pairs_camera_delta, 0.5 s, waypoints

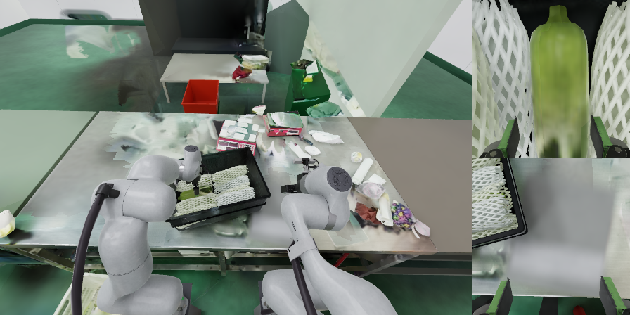R 257 144 832, -5 25 97, 100 -1 5, 88. L -251 201 1169, -10 72 69, -30 -68 67, 74. Camera 1099, 2 -67 -74

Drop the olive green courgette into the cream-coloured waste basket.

L: position x=-7 y=+30 z=+37 rotation rx=+0.1 ry=-0.4 rz=+0.2 grip=-1
